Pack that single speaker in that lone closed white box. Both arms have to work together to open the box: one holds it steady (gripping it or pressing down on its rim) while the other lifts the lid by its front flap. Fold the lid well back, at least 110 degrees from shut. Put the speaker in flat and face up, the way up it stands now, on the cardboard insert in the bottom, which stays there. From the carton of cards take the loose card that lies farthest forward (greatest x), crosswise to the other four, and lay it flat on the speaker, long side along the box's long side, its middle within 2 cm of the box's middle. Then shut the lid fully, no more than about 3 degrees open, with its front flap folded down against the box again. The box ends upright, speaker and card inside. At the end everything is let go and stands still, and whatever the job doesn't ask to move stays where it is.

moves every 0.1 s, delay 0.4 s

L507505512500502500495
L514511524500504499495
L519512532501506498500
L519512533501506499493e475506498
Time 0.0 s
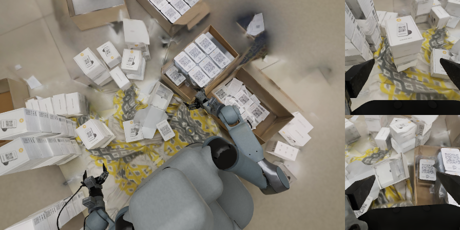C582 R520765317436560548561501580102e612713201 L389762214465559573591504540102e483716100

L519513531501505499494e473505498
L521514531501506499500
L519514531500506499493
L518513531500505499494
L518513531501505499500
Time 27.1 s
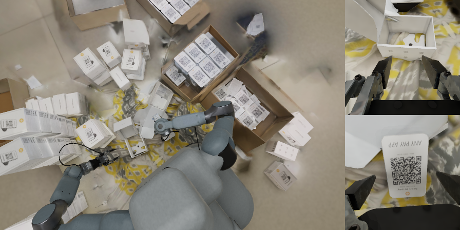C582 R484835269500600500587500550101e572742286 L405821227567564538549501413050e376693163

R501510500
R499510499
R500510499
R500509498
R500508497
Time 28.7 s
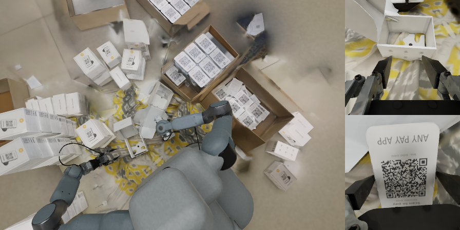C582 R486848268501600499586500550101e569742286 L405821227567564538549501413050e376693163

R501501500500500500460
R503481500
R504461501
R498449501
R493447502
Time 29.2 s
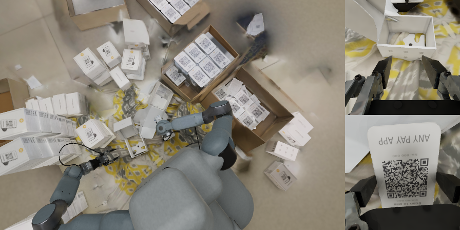C582 R485848268500600499587501550092e570742286 L405821227567564538549501413050e376693163

R491450494500502502490
R488454484501503502490
R483472471500504502490
R479487465499504502490e475507505
R482496463499504501490e467500516
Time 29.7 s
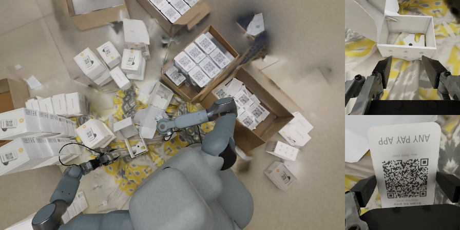C582 R489830268502600499587498549092e573738290 L405821227567564538549501413050e376693163

R487497477
R479497483
R471498483500501501490e456497516
R464497482
R476498491
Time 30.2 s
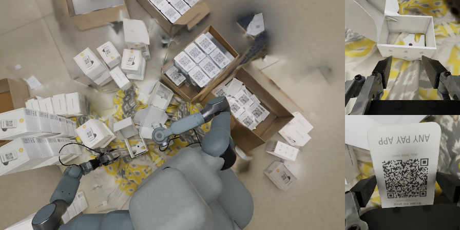C582 R483821254501600499591499542092e564740292 L405821227567564538549501413050e376693163

R476499491e465495508
R470500490e457495507
R460498489501500501490
R473499493
R474499491e467494501
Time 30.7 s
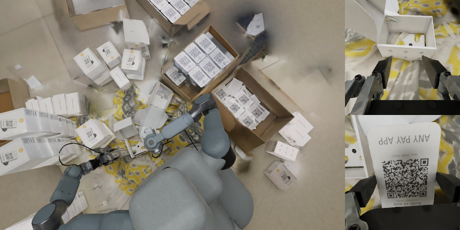C582 R471820245501600499591500541092e547740295 L405821227567564538549501413050e376693163

R468499490e460491501
R459497489
R473498493
R475500493500501500490e470490499
R468500492e463486498
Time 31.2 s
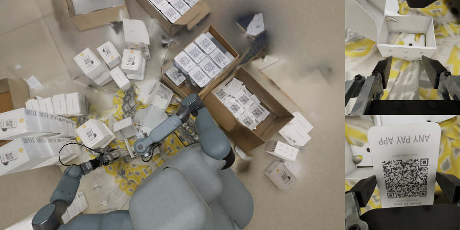C582 R458820239501600499591499541092e529739295 L405821227567564538549501413050e376693163

R459498493
R472499495
R480507507
R481512516e486485507
R481512519e485483509
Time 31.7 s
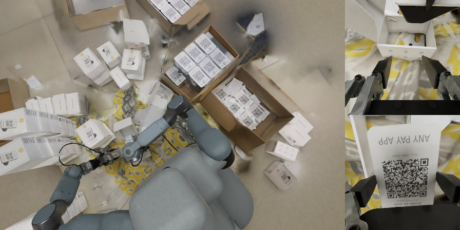C582 R442820234501600499592499540092e512735292 L405821227567564538549501413050e376693163

R487505514
R494507506
R496510501
R497512500e494496501
R497510499e494495501
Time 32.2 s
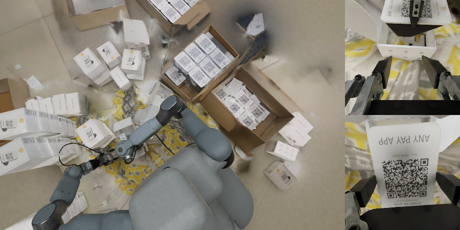C582 R433825238501600499592499540092e504732291 L405821227567564538549501413050e376693163

R496506502
R495504502
R496504500
R496505499
R497506499
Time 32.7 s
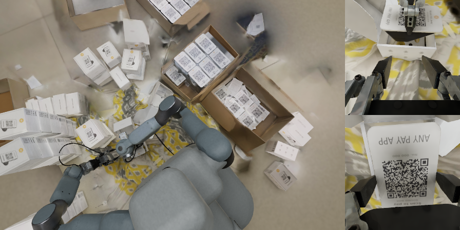C582 R433831239501600499592499540092e503731291 L405821227567564538549501413050e376693163

R497504499
R497500498
R497499497
R497498497
R497498497
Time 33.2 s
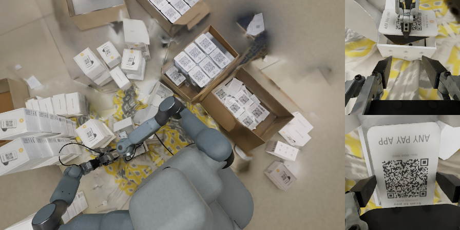C582 R432834241501600500592499540092e502731290 L405821227567564538549501413050e376693163

R497498497
R498499498
hold
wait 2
R498506500500501500490
R498512501
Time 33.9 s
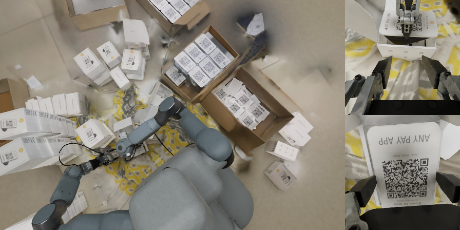C582 R432834240501600499592499540092e502731290 L405821227567564538549501413050e376693163

R500512502
R502511502
R501510501
R501509500
R501508501
R501508500
R502508500
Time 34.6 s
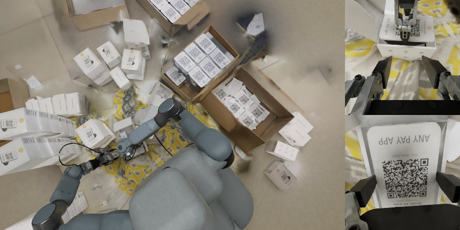C582 R431838240500600499592500539092e502733288 L405821227567564538549501413050e376693163

R502507500
R501504501
hold
hold
hold
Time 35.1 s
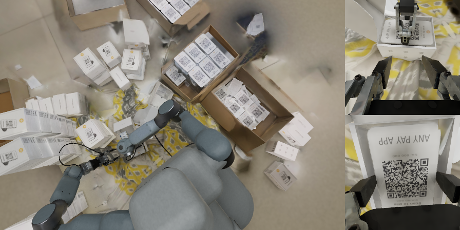C582 R431842240500600499592500540092e502734287 L405821227567564538549501413050e376693163

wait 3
R501500500500501500514
hold
hold
R501501500500500500496
R501501500500500500495
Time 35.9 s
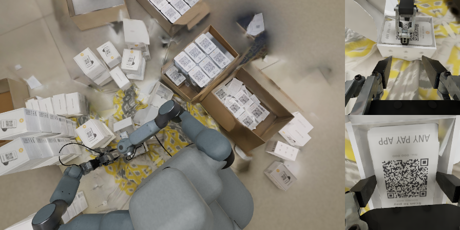C582 R431842240501600499592500539092e502735286 L405821227567564538549501413050e376693163

hold
hold
hold
hold
R500487500
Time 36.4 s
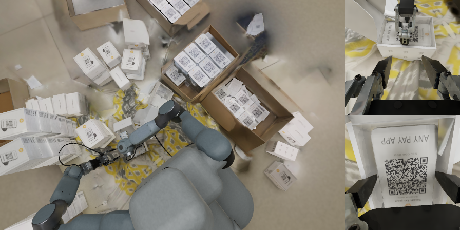C582 R431842240501600499592500539096e502734286 L405821227567564538549501413050e376693163

R500473500
R501459497500502500500
R504454494500504501500
R510449488499506502500
R514445485499508501500
R508465489499504501500
R499486495e497493505
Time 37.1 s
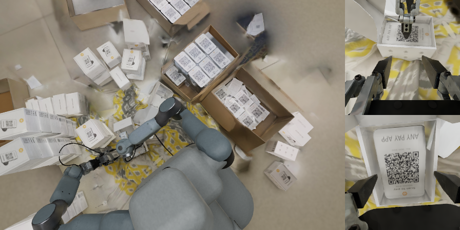C582 R433831240502600500593499536096e503732290 L405821227567564538549501413050e376693163

R500498502e497495503
R499499503
hold
hold
R513493502501504500500
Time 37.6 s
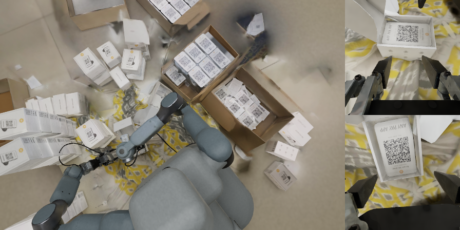C582 R437816235500600499596500529096e505728295 L405821227567564538549501413050e376693163

R526486504501509500500
R532483503501509500500
R520488501500505501500e507486516
R520489503500505501495e507484517
R527487510502508500495
R534486509501509500500
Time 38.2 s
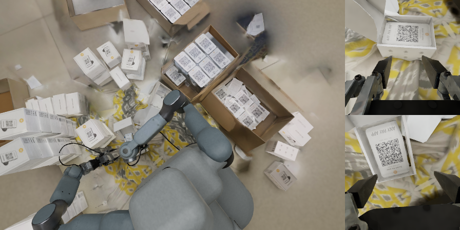C582 R444812237501600500598499520096e509727298 L405821227567564538549501413050e376693163

R521490504500505500500
R520493509500504500500
R525492515501506500500e532503508
R530492519501507500500
R520495506499504500500
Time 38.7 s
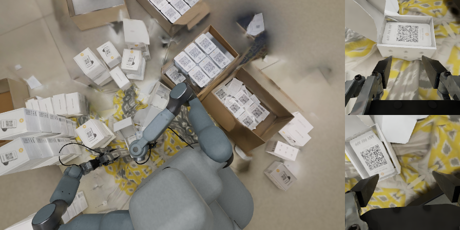C582 R457806240500600501600500507091e517722306 L405821227567564538549501413050e376693163

R520496510500504500500
R523495517501505500500
R529496522501506500500
R518497512501504500500
R519498512501504500500
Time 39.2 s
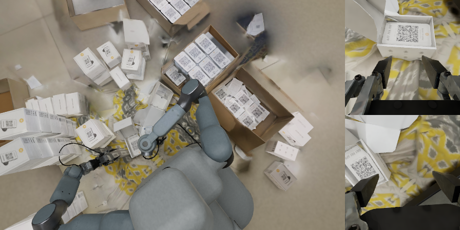C582 R468803247500600501600500498091e531722310 L405821227567564538549501413050e376693163

R523497518501505500500
R529497522500507499500
R517497513500504500500
R518497513500503500495
R523497517500504500495
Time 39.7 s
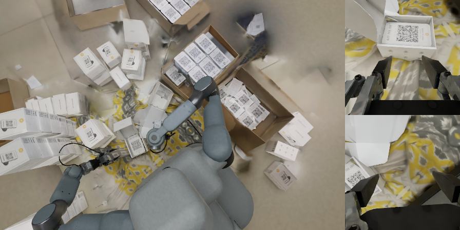C582 R479802257501600503599500490091e547720313 L405821227567564538549501413050e376693163

R529497522501506500500
R517497513500504500500
R518497512500503500500e523484499
R522497518501504500500e531480497
R529497524501506499500
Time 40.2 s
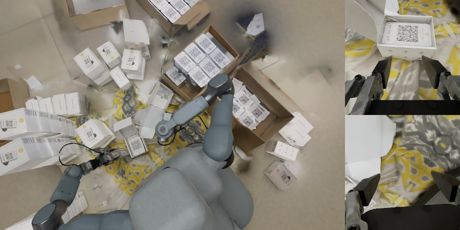C582 R491801267502600504598499481087e564713313 L405821227567564538549501413050e376693163

R518498515500504500500
R519498514500504500500
R523497517500504500500
R528497523501506500500
R518498514501504500500
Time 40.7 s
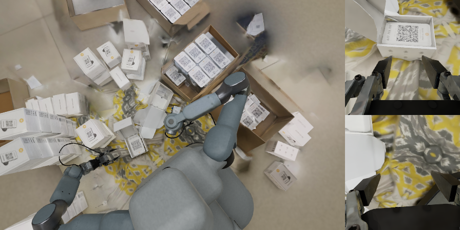C582 R502799277503600505596499473087e580704312 L405821227567564538549501413050e376693163

R519498514501504500500
R523497518500504500500
R529497524500506499500
R518498516501504500500e518488487
R519498517501504500495e517488486
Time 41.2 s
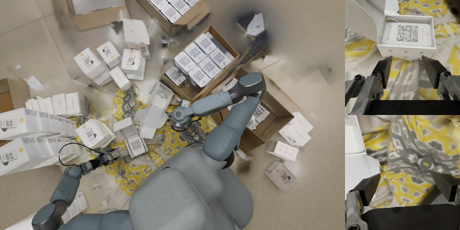C582 R513798286503600506594500465087e593695307 L405821227567564538549501413050e376693163

R524498518500505500495
R530498525501506499500
R520499517501504499500
R520499517501504499500
R524499519500505500500
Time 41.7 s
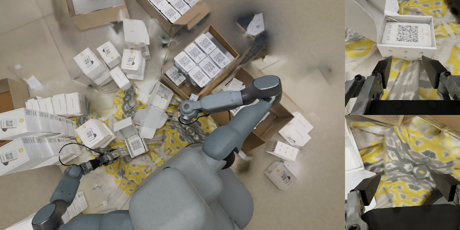C582 R524797295503600506591500458084e604686300 L405821227567564538549501413050e376693163

R531498525501506499500
R520499517501504499500
R520501516501504500500
R525501518501505500500
R535501522501507498500
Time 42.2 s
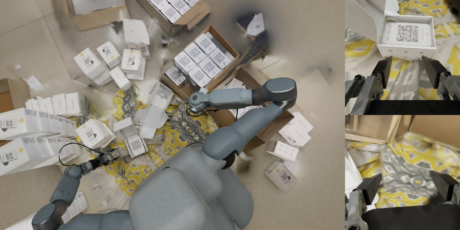C582 R536796305504600507587500450082e611675294 L405821227567564538549501413050e376693163

R523502513500504499500
R524504513500504500500
R528505514499504501500
R536505519499506499500
R525504513499504499500
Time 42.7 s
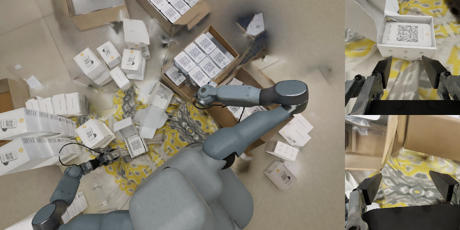C582 R547795314505600508582500443082e615667289 L405821227567564538549501413050e376693163

R522504514500504500510
R527506515499504501510
R534507518499506501507
R523505514500505500500
R523505513500504500500
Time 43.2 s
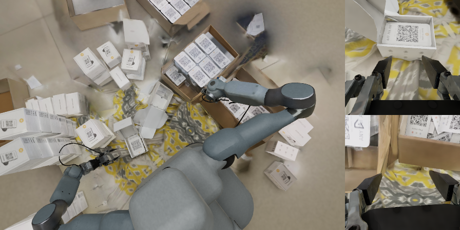C582 R560797321505600506579500438083e617663284 L405821227567564538549501413050e376693163

R527507514500504501500
R534507516500506501500
R524505512500504500500
R519504511500503500500
R517504509499502500500
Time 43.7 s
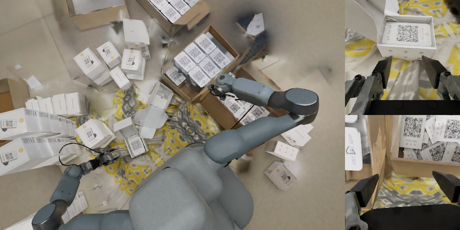C582 R572800327504600505574500433092e621665279 L405821227567564538549501413050e376693163

R518504509500503500500
R515503507
R512503505500502500500
R509502505e502508495
R507502504500502501500
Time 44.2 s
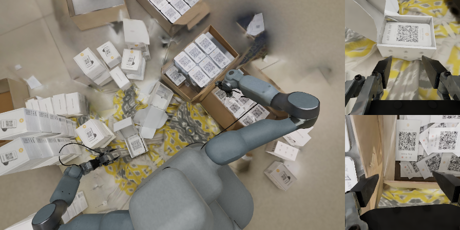C582 R583802333504600504570500429092e623668275 L405821227567564538549501413050e376693163

R507501505
R507501504
R507501504
R506502503499501500500e502510495
R503501502e502510495
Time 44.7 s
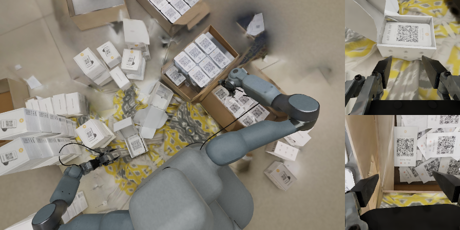C582 R588804335503600504568500427092e624670273 L405821227567564538549501413050e376693163

R500500503
hold
hold
hold
hold
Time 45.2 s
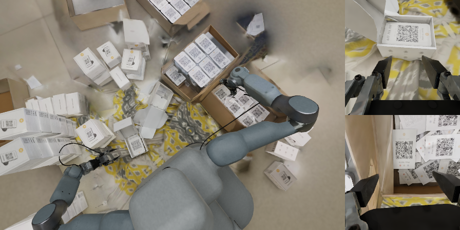C582 R590804336503600503567500426092e624672272 L405821227567564538549501413050e376693163

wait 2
R511511502499502501460
R521522504498504503460
R527525504497505503466
R516529504498503502484
R506534504500502501494
R501534502e492518513
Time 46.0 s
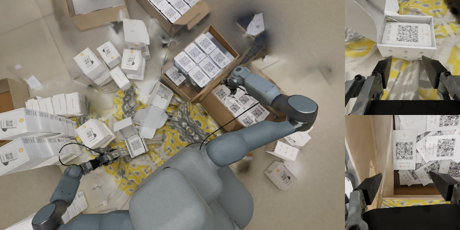C582 R592807337502600502566500425072e624674273 L405821227567564538549501413050e376693163

R501534502
R500535503
R501533503e495537496
R500534502e497554479
R494537502
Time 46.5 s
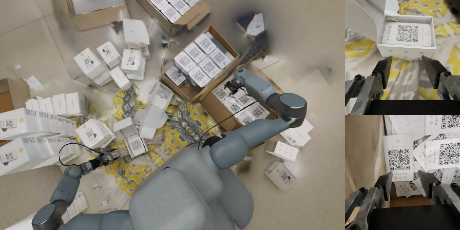C582 R598825337499600499564500423047e621685277 L405821227567564538549501413050e376693163

R495534504
R498525504e489541484
R499519502e490537482
R496511503
R498505505
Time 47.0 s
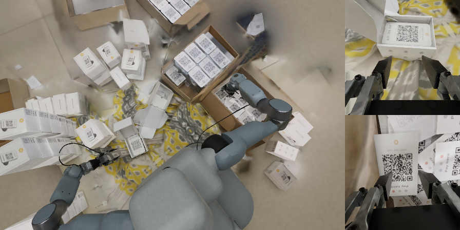C582 R598841338500600499564499423047e618702275 L405821227567564538549501413050e376693163

R500504502e496514488
R501503500e497515485
R503503496
R507503493
R509503490
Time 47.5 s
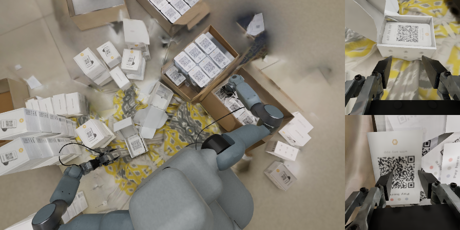C582 R598847338500600498565499424045e614713270 L405821227567564538549501413050e376693163

R511503487
R512503485e504500489
R512503484e504500489
R508502487
R504501491
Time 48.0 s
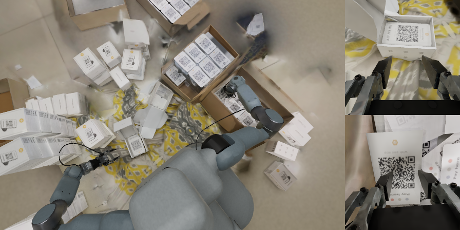C582 R599847337498600501564502423045e615716266 L405821227567564538549501413050e376693163

R502499494
R501497495
R498494500500500500523
R495491506500500500523
R493489509500500500539
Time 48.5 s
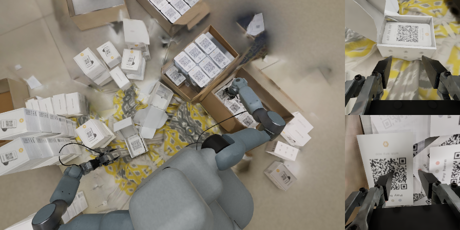C582 R603847334500600500564500423046e616715263 L405821227567564538549501413050e376693163

R492489510501500500527
R494493508501500501516
R497497504
R499499501
R499499501
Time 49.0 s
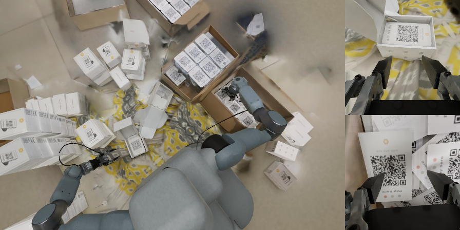C582 R602844334500600499564499423082e617714263 L405821227567564538549501413050e376693163

R499499501
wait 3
R499502501500501500460
R499505502500501500460
R497507503500500500465
R497509502500500500484
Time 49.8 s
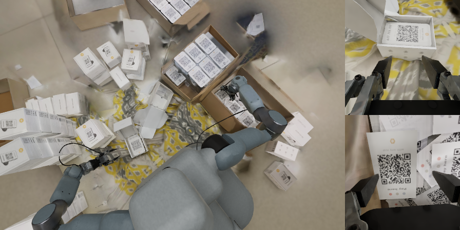C582 R600843335499600499564500423092e617713264 L405821227567564538549501413050e376693163

R496507502500500500494
R498507501
R499507501
R499508500
R499507499
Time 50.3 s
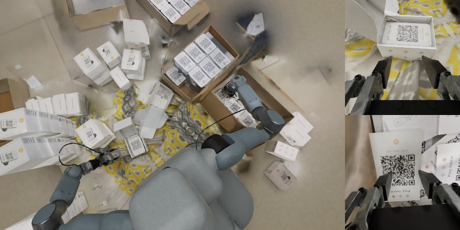C582 R599845337499600500563500423047e615715265 L405821227567564538549501413050e376693163

R499507499
R499505498
R499505497
R499505496
R499505496
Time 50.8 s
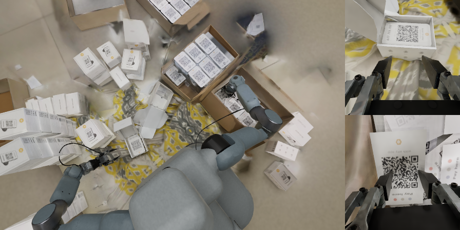C582 R599847338500600500564500423046e614717266 L405821227567564538549501413050e376693163

R499505496
R499505496
R499505496
R499505496
R499505496
R499505496
R499505496
R499505496
R499505496
R500503496
R500501496
R502501493
R504502491
R506502491
R506502491
R506502491
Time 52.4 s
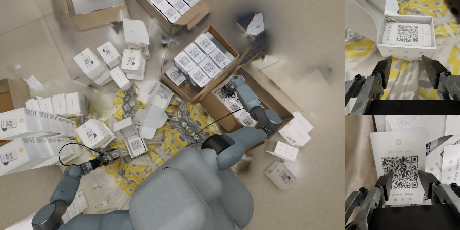C582 R599847338499600500564500423046e614717266 L405821227567564538549501413050e376693163

R506502491
R506502491
R506502492
R504502494
R503502495
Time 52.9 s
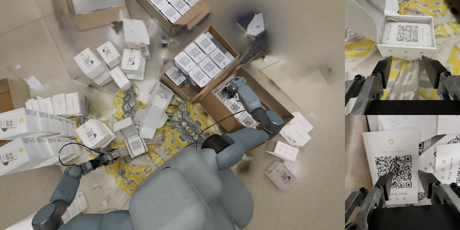C582 R601847336499600500564501423046e615716264 L405821227567564538549501413050e376693163

R502502496
R502502496
R502502496
R502502496
R501501496
